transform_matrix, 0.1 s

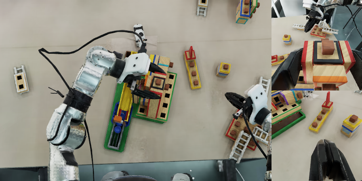R 325 -275 82, 67 59 -45, 59 -79 -15, 2. L 321 -61 210, -27 -90 -34, -96 26 7, 63. Camera 78 5 928, 31 -1 -95, -2 -100 0
right matrix: 0.444 0.595 0.670 0.325 0.164 -0.789 0.591 -0.275 0.881 -0.153 -0.448 0.082; gripper: 0.002
left matrix: -0.029 -0.963 -0.269 0.321 -0.343 0.263 -0.902 -0.061 0.939 0.067 -0.338 0.210; gripper: 0.063

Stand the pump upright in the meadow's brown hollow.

right matrix: 0.445 0.595 0.670 0.325 0.164 -0.789 0.592 -0.275 0.880 -0.153 -0.449 0.082; gripper: 0.003
left matrix: -0.057 -0.965 -0.257 0.323 -0.329 0.261 -0.908 -0.060 0.943 0.033 -0.332 0.219; gripper: 0.022
